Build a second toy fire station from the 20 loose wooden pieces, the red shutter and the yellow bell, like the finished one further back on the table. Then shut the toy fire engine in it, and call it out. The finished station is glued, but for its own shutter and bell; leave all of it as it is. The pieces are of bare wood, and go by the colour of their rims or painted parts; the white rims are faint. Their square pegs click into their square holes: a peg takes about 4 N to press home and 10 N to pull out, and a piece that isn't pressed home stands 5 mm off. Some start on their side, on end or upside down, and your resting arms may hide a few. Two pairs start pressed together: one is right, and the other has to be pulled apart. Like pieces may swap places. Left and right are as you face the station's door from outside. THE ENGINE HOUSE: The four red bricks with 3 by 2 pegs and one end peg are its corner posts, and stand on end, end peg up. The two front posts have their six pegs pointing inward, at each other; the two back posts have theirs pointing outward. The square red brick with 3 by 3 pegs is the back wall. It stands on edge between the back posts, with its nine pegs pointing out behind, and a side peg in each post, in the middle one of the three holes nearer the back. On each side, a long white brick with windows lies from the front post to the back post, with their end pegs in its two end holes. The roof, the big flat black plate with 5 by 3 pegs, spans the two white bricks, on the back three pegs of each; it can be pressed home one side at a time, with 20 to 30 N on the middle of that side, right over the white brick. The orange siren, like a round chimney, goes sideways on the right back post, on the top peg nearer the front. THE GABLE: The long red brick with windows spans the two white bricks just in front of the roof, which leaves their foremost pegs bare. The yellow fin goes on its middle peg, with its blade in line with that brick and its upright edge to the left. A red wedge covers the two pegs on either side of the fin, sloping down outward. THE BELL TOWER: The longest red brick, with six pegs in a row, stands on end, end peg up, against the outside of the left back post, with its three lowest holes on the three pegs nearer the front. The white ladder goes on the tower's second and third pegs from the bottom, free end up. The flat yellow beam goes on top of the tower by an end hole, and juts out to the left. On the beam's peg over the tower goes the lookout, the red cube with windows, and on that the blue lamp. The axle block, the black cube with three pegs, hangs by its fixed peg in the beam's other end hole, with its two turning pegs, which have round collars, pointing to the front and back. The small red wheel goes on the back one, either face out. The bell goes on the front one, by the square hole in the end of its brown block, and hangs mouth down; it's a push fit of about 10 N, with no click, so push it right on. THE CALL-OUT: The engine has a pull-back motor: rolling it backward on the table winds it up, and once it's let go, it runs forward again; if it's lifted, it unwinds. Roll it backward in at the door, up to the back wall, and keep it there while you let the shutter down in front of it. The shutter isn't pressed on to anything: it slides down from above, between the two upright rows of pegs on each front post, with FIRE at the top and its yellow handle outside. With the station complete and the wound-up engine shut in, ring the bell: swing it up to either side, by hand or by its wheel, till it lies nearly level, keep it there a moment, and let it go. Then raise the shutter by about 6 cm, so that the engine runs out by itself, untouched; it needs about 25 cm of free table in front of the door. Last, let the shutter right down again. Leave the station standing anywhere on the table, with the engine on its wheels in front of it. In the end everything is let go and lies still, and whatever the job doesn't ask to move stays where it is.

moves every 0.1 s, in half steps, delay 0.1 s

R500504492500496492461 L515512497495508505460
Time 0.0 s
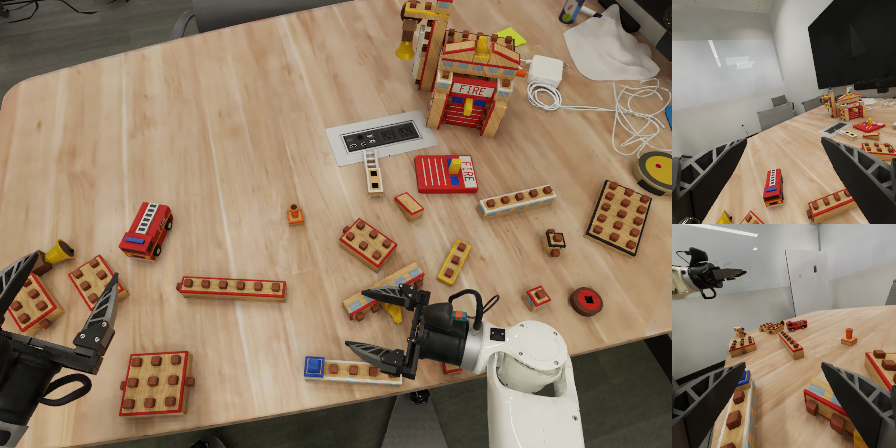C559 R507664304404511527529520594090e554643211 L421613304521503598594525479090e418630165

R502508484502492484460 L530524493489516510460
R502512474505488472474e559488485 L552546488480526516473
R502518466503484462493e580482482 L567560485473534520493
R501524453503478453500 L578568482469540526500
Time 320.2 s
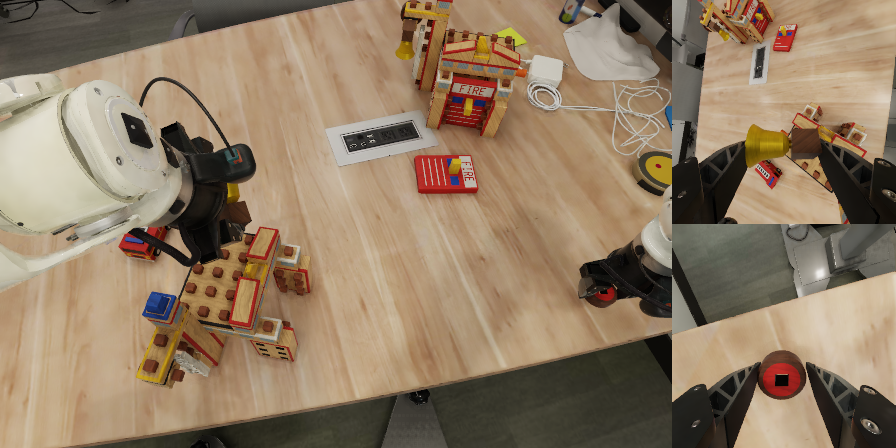C559 R614673319500600499400500505052e595552266 L467611324518587546534539414069e407536237

L588614478493480470490
L587612480495480470490
L588612478495480470490
L588612478495480470490
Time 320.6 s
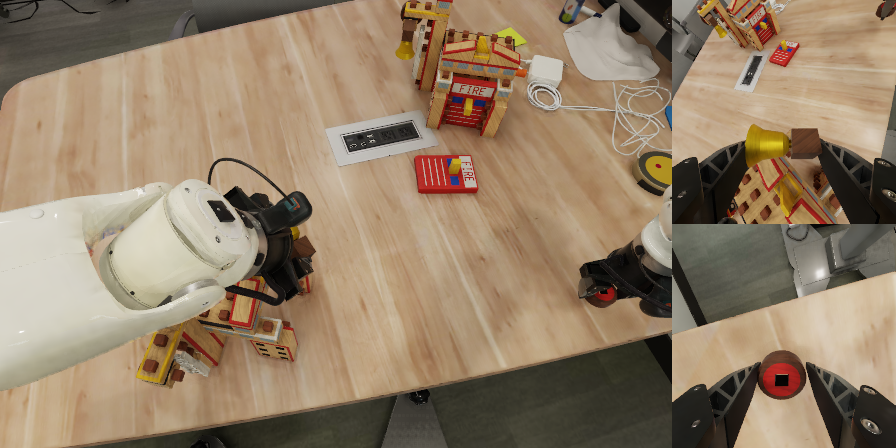C559 R614673319500600499400500505052e595552266 L485632322529582549555527421069e407553247

L586612477493478470490
L585612479493478470490
L585612481495478470490e536626523
L583614481495478470490e540634512
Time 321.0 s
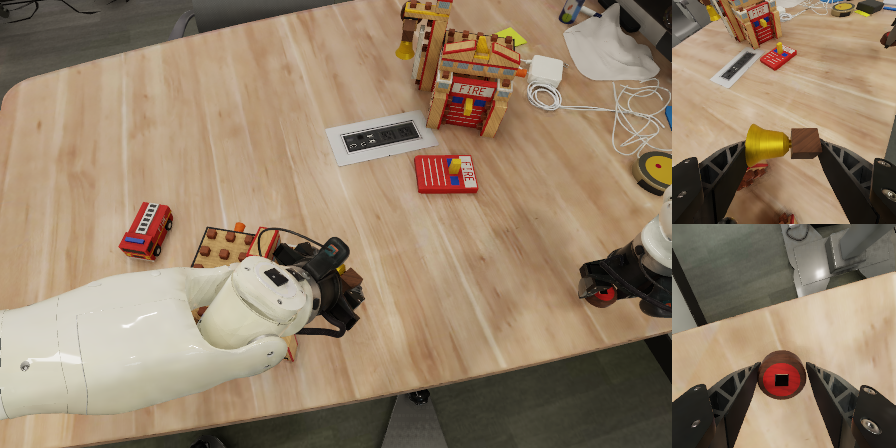C559 R614673319500600499400500505052e595552266 L502654318538576552572511431069e413572255

L566600483495482476490
L544586488496488483490
L522570495498494491490
L507560496
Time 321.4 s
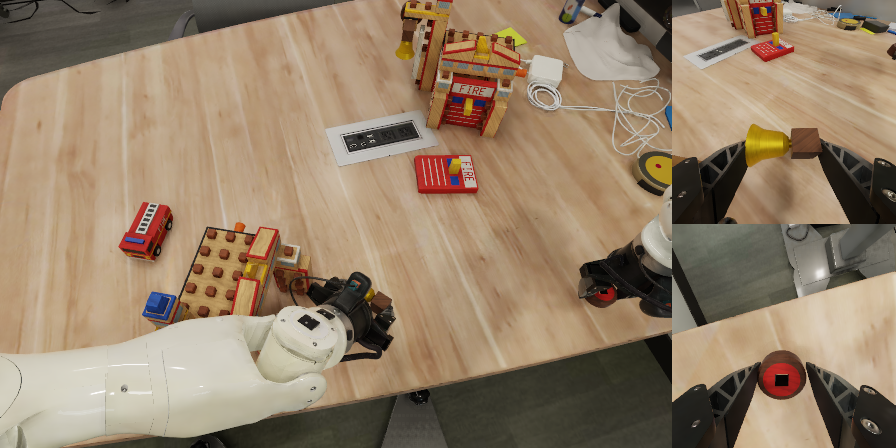C559 R614673319500600499400500505052e595552266 L514673316544571555579498439069e420592256

L504540501
L502532499e506528493
L502520499e502522492
L500512498
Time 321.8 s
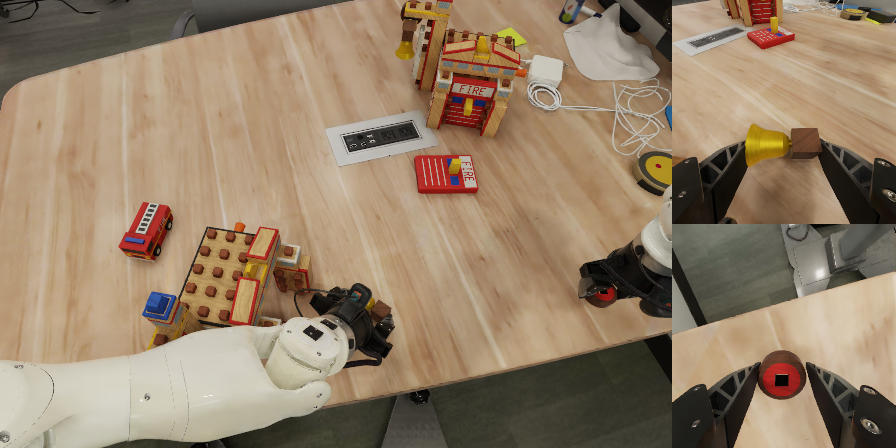C559 R614673319500600499400500505052e595552266 L514681316544571555580498439069e422597255

L500504502
hold
hold
hold
L502500500500498500519
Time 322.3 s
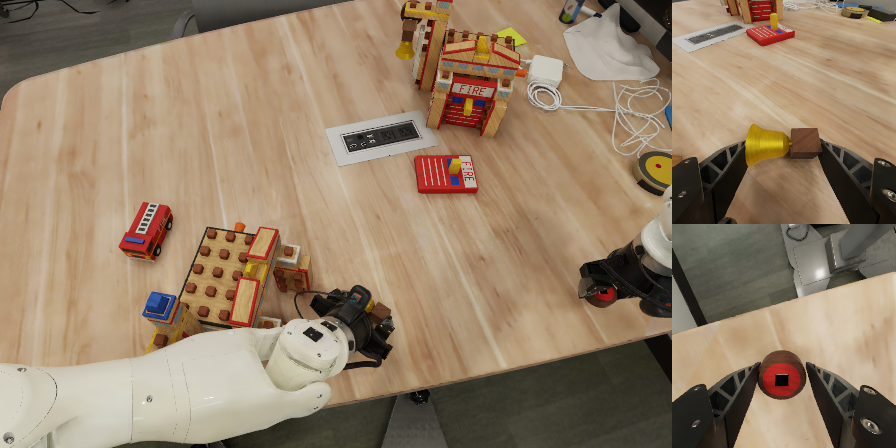C559 R614673319500600499400500505052e595552266 L514682316544571555580498440069e422598255

L502500500500498500519
L502500499500500498516
hold
hold
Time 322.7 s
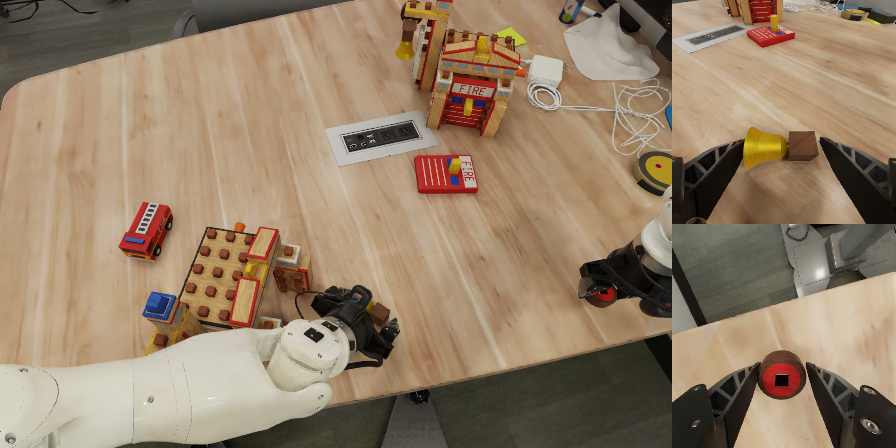C559 R614673319500600499400500505052e596552266 L515681316544570556580497440086e422599255

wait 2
R478496499502500511490 L494492492
R455492498501500521490 L489482487
R423488494502500535490 L483466477
R399484494501500546490 L478456472500502500500
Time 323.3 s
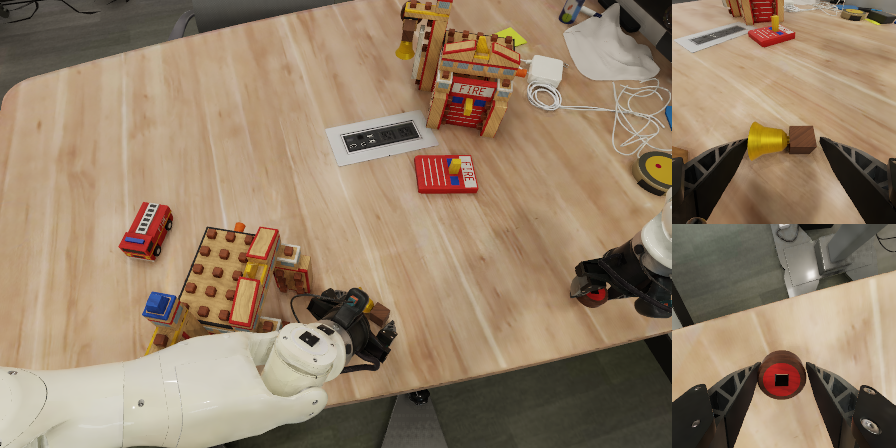C559 R607672318489599500401489505052e597552265 L513680313544571556580497440086e419597254

R376478495503500556490 L493444480500520500500
R365474497504500561490 L508436492502538500500
R362474494504500563490e511526496 L519434509504548501500
R362476492502498562490e505534505 L527440517502556500500e500452510
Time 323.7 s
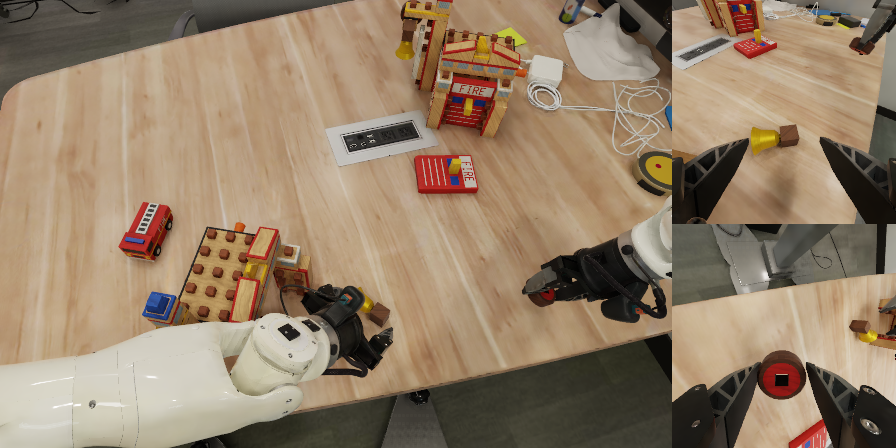C559 R581667318450587502413450504051e601555262 L513669309554571546567497426086e414589254

R365480488500498560490 L529442525504556501494e515458516
R365478490502500560490 L530440528504554501494
R373478490503500558490 L529444525504552501500
R383482489502498554490 L525450526504548501500
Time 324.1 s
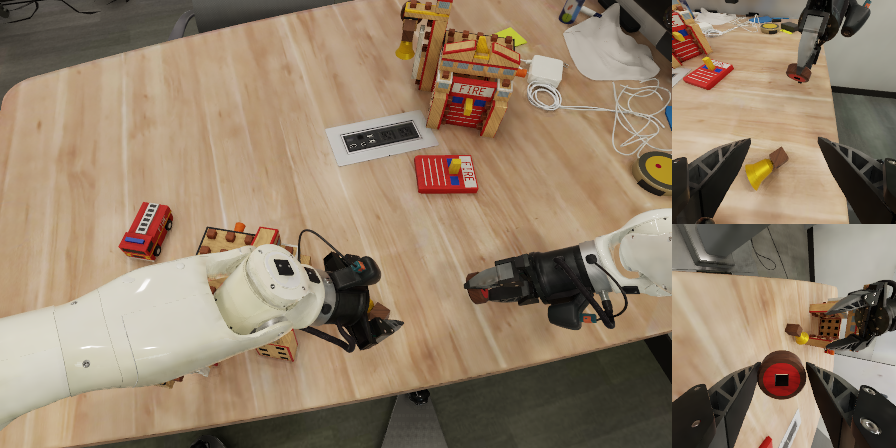C559 R553661316417556503444417502051e600563264 L520658311568570519530497405081e417580257

R408490490500498541490 L518462521504538501500
R424492492498498533490 L516468518504530501500
R450494494499500522490e492534508 L511480513502520500500
R466496496501500515490e500528500 L507484512504514501500
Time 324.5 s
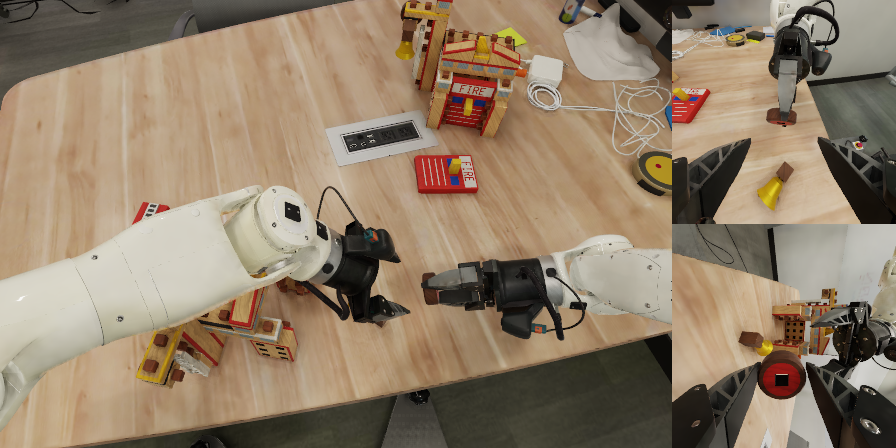C559 R534658315405530502470405501051e596572270 L524650314571570501504498400081e426574261

R488498499500502508490 L502492507502508500500
L501496504e502506500
hold
hold
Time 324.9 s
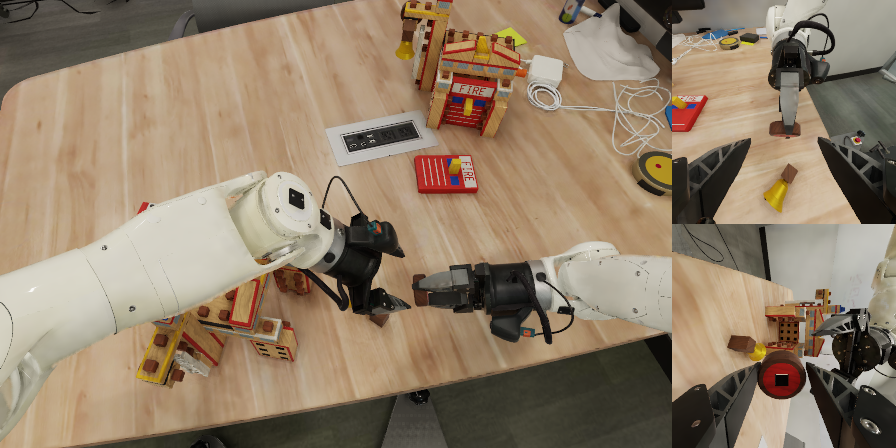C559 R531657314403526502474403501051e596575270 L524649315571570499499499400081e428574262

hold
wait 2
L514516501501502502500
L529532501
L540540495500504500500
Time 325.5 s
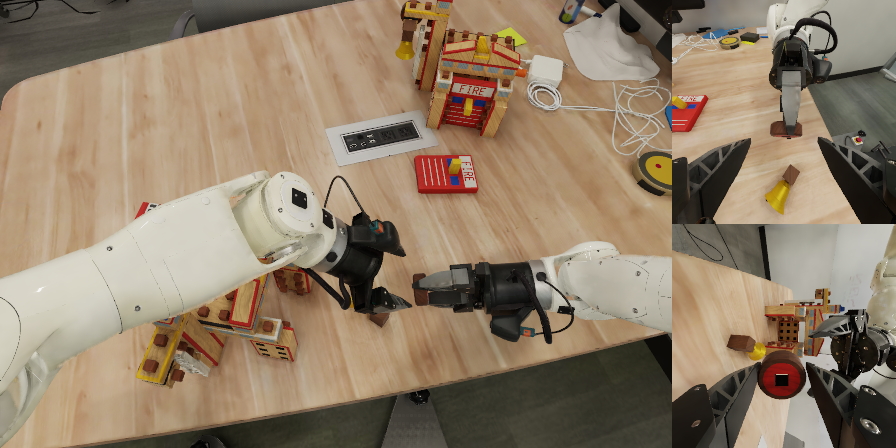C559 R531657314403525502475403501051e596575270 L526651315571571499499500400081e430576263

L536540496
L528532496
L521524497
L513514499
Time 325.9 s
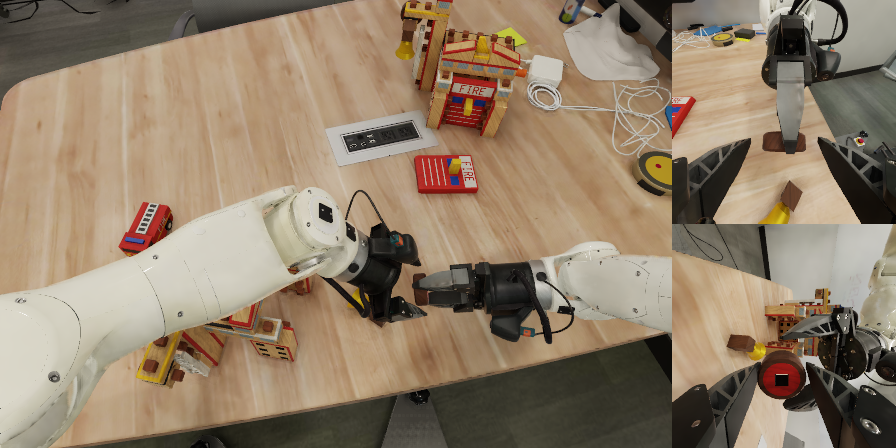C559 R531657314403525502475403501051e596575270 L532658315571571498497500400081e436580264

L509510498
L504506499500502500460
L504504499500502500460
L502502499502500500460
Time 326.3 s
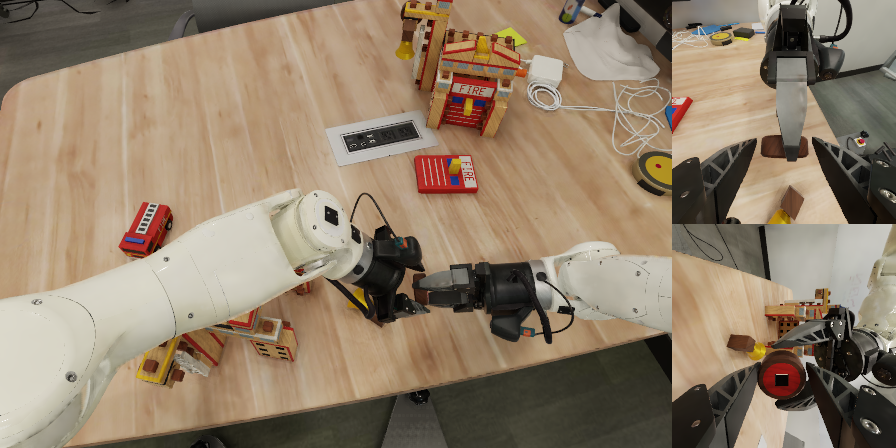C559 R531657314403525502475403501051e596575270 L534659315571571497497500400059e438581264

L502502499502500500460
L501502496500500502460
L500502498500502502460
hold
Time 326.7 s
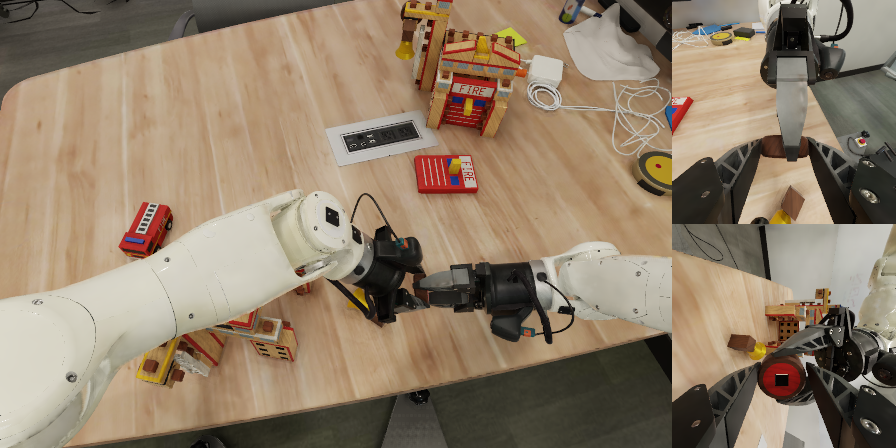C559 R532657314403525502475403501051e596575270 L534659315570571498497500400051e438581264

hold
hold
hold
R498500500500498500514
R498500501500498500512
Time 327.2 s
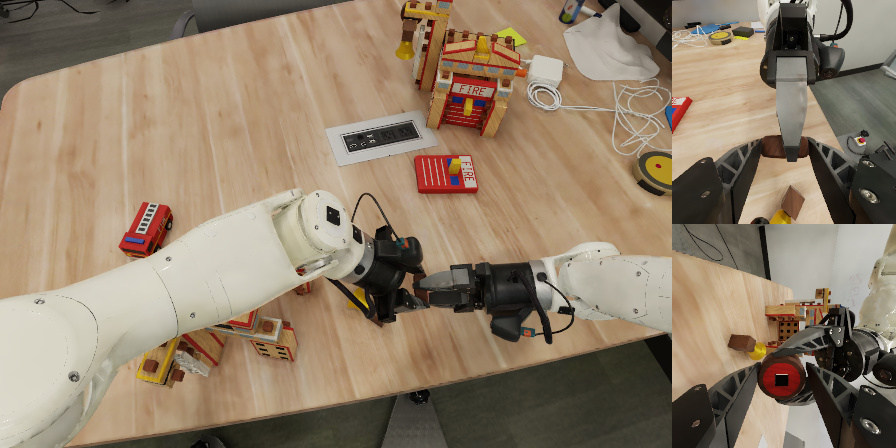C559 R532657314403526502474403501052e596575270 L534659315570571498496500400051e438581264

R498500501500500500510
hold
hold
hold
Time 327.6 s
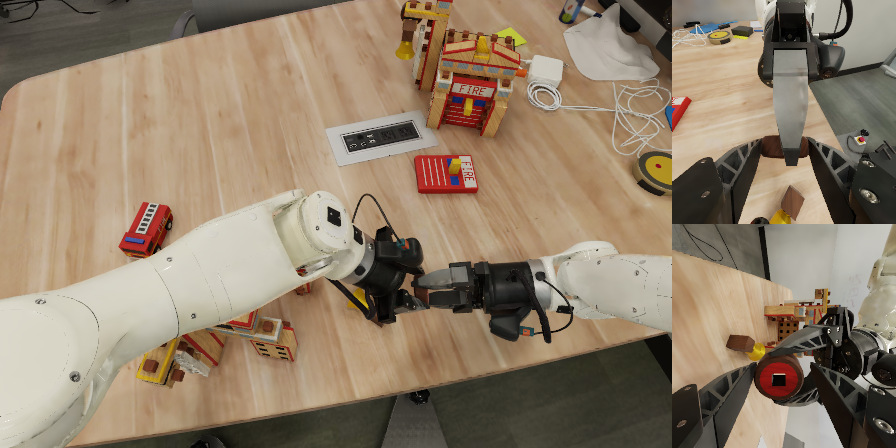C559 R531657314403525502475403501062e596575270 L534659315570571497496500400051e438581264

R520496501
R541490500
R541492500 L491482487
R529494501 L481466477
R527492498e519504480 L464442461501502502490
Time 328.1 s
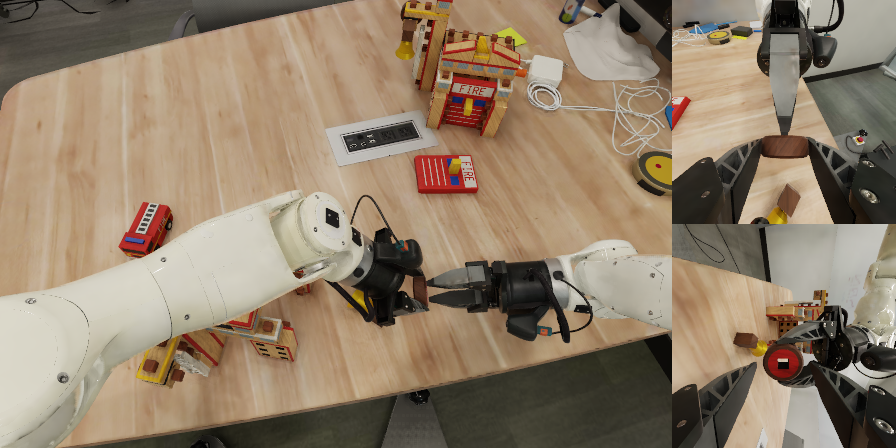C559 R537656314403525502475403501062e598574267 L533658313570571497496500400051e435579263

R532490497e523504475 L455426446501504504490
R521482482512500501500 L446408434501504504490
R508476465520500501500 L441400426501504506490
R479470442528500503500 L440396424501504506490e412448448
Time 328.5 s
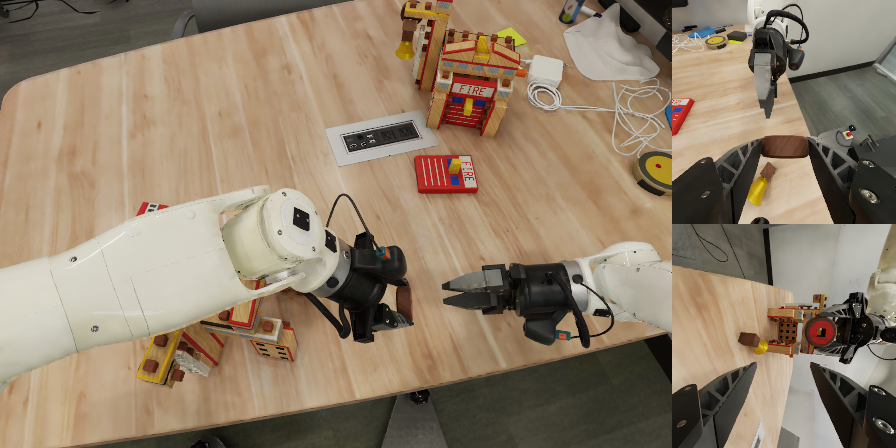C559 R542653311403526503474404496062e604574261 L522642301567574496495499400051e420568259

R454468427534498502500 L440396422501504504490e415458441
R433458412540496503500 L434402423501506502490
R426454406546498505500 L427408427503506505490
R419452407550498508482 L401446441502504507490
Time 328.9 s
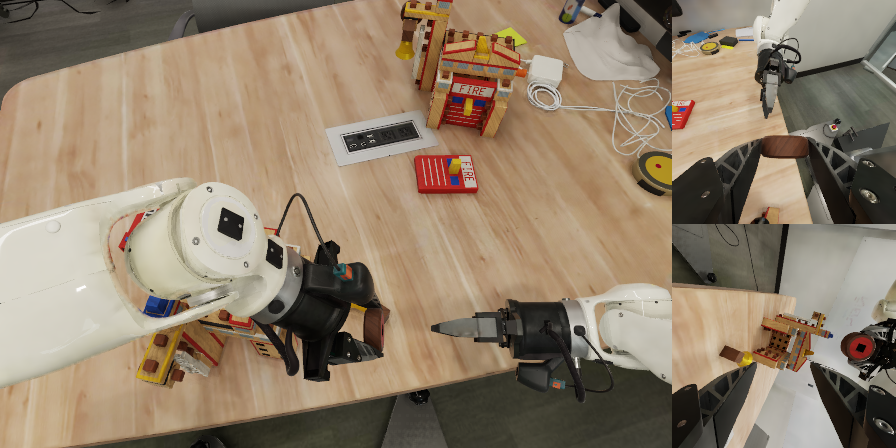C559 R533649295404526508473408470062e614575240 L509623286564577494492499400051e404558246

R416454412550498508482e511516410 L380478451502504507490
R400472427548498505489e502488490 L367498456501502506490e421522399
R386492434545496502500 L368500458501502506490e430534395
R379498436543494502500 L372500459499502504490
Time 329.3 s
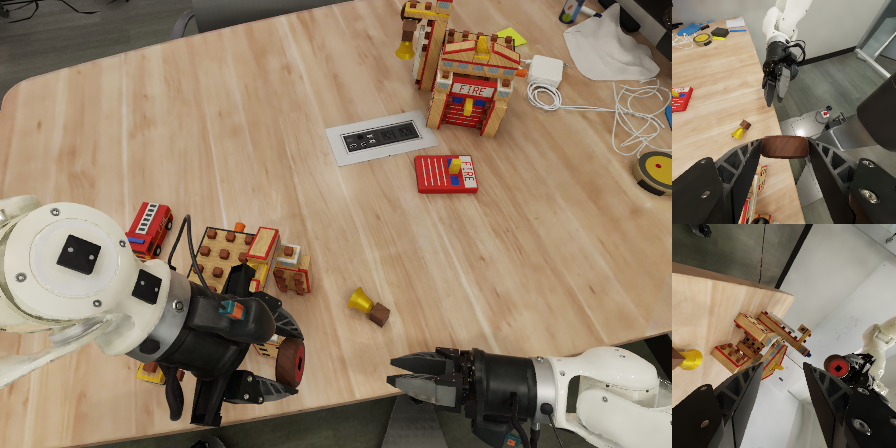C559 R515642280403518516476426437044e616579228 L484618275559580492488500401051e389556227

R379500438543494500500 L372498459501502504490
R378504442543492500500 L370500461501500504490
R372506441541490500500e403544641 L370500461501502504490
R371502473541492501500e412570592 L369500463501502506490
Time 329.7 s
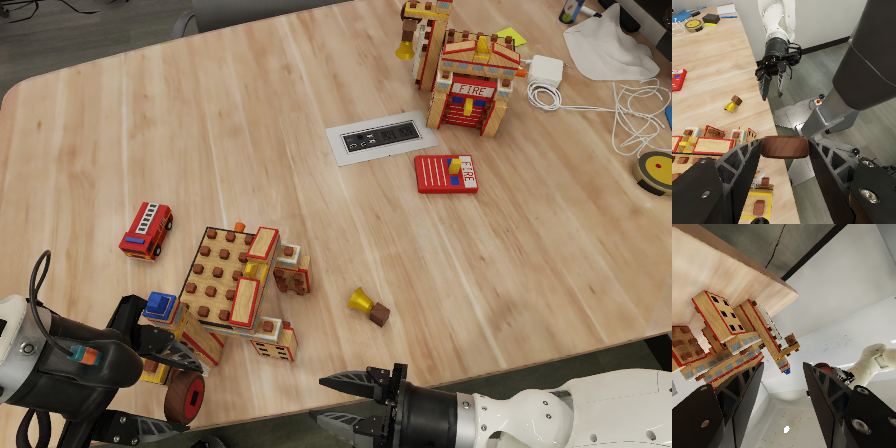C559 R490642271403512519477453415044e603575261 L457618266556582491485499401051e380562206

R374494513544496504500 L366502466501500506490
R382494529544496504500 L399532519501500504490
R393496526540496503500 L432564570501500504490
R414498523533496502500e441542523 L460580583499502506490
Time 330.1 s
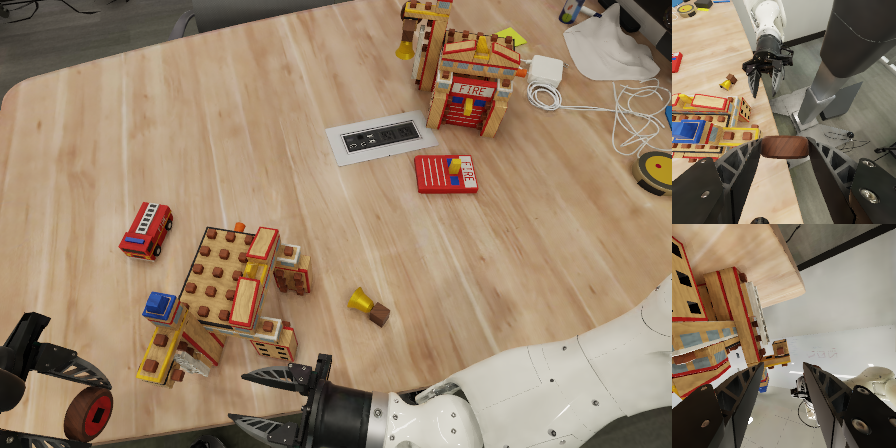C559 R465642273402504519481482404044e585587277 L434622266552585491483500401051e379567196

R430498518526498502500e456534512 L474578584497502505490e512502589
R455500516516500502500 L491572555e510510568
R467498509510498500500 L505566532500500502490
R486500507506500499500 L508550510
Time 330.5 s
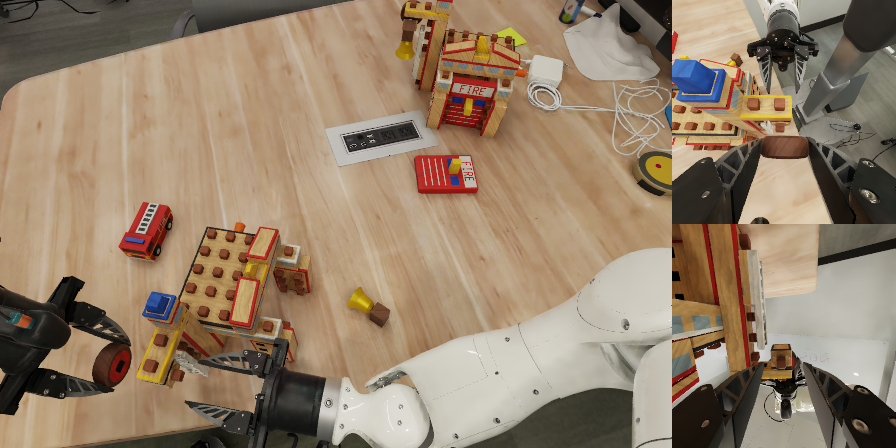C559 R453641277402500518482498402044e575593281 L430637280550586490482499402051e381566211

R496498501 L510536500
L504518499
L503508497
hold
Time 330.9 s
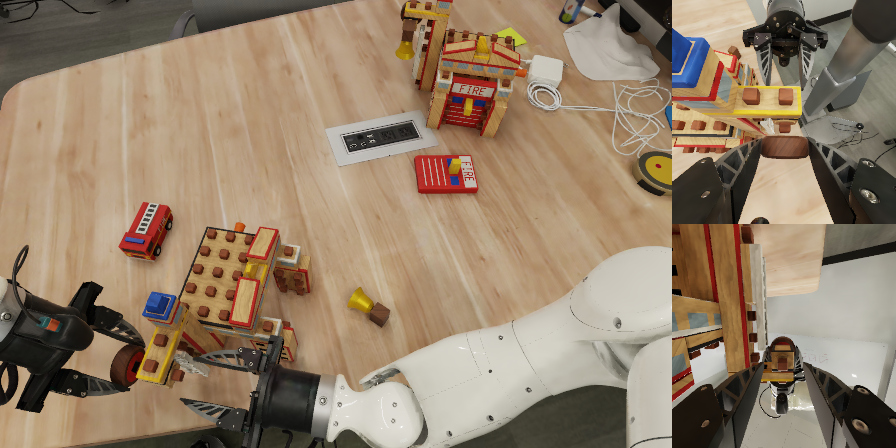C559 R452641277402500518482500402044e573593281 L431642281549586489482498402051e381567213

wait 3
R479500503
R459498507
R453496507
R455498508
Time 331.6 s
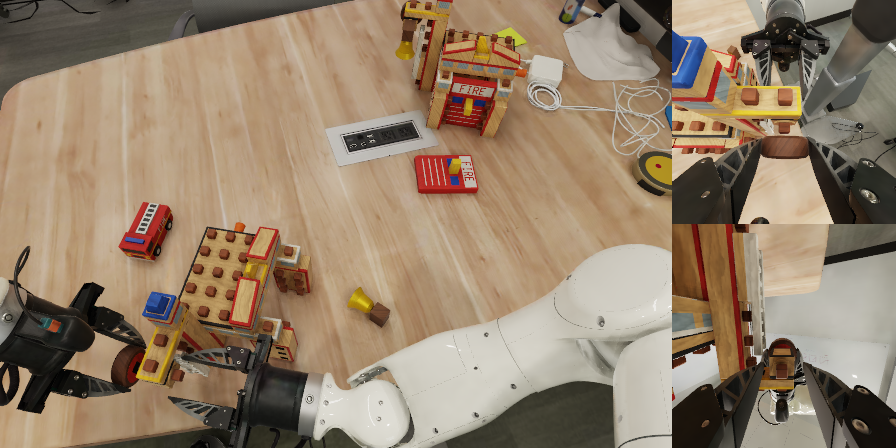C559 R446641278402500518482500402044e570594282 L431643281549586489482498402051e381567213

R466500506
R474500506
R485500505
R489500502
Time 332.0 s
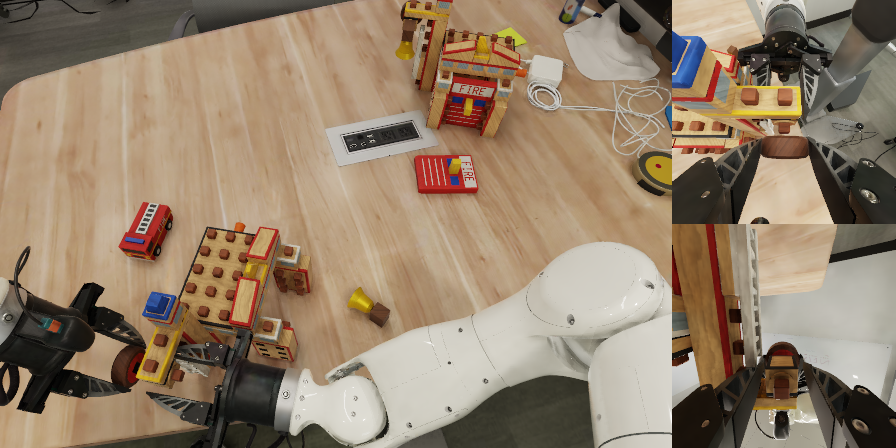C559 R440641279402500518482500402044e564596284 L431643281549586489482498402051e381567213

R496500501500500500460
R498500501500500500460
R500500500500500500470
R500500500500498500470
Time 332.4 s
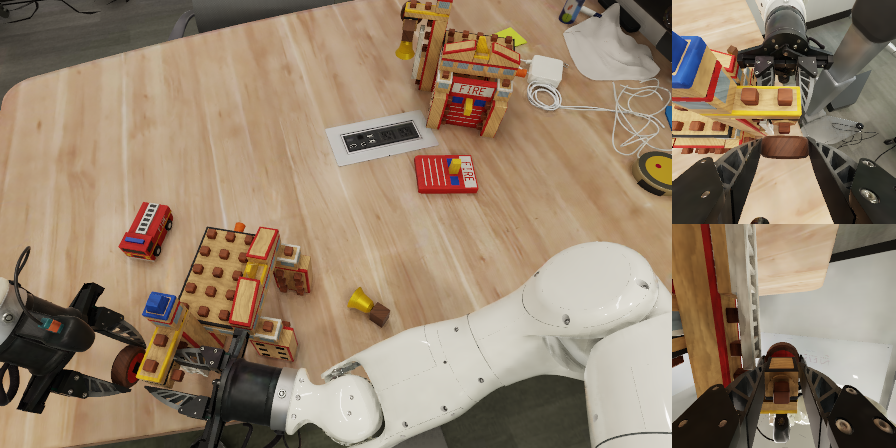C559 R439641279402500518482500402031e564596284 L431643281549586489482498402051e381567213

R500500500500498500470
hold
hold
hold
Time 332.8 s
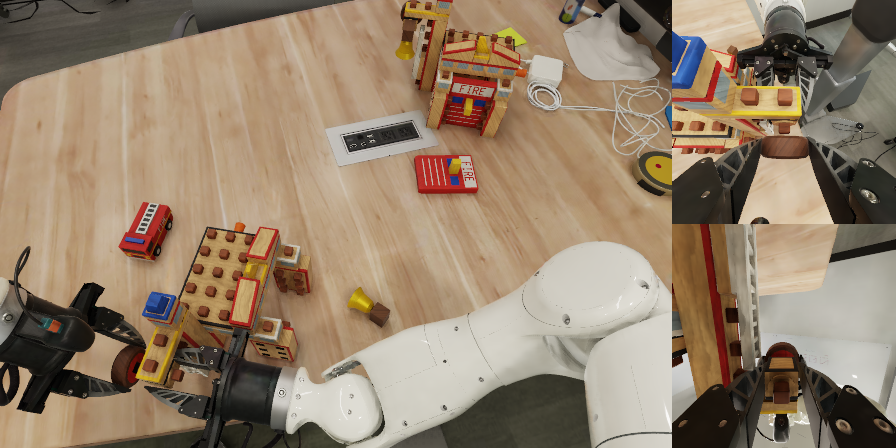C559 R439641279402500517483500402031e564596284 L431643281549586489482498402051e381567213

hold
L500500502502500500490
L501500502504500501490
L502500500504498501490
L501500502506498499490
L501498502
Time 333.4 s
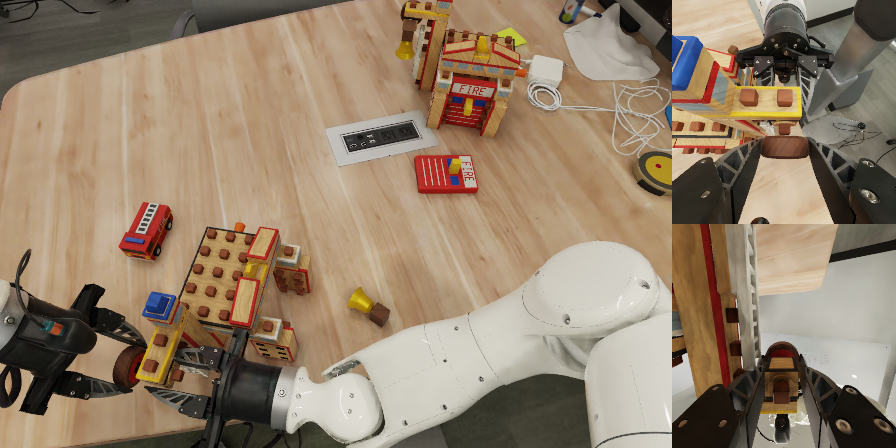C559 R439641279401500517483500401031e564596284 L432643281549587491482500402051e381568212

L504498501
L504498501
L503498503
L503498503e501488502
